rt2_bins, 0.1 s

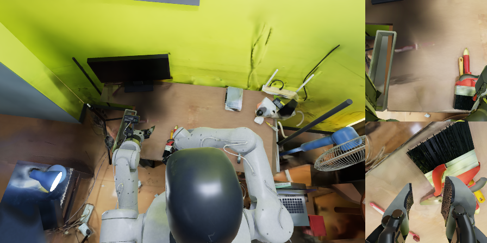R 348 63 89, -7 19 -98, 70 71 9, 36. L 458 233 284, 81 -14 -57, -16 -99 2, 121. Camera 79 26 1359, 34 0 -94, -4 -100 -1

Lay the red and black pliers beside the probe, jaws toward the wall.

0 129 130 128 128 128 128 179 128 128 128 128 128 128 0
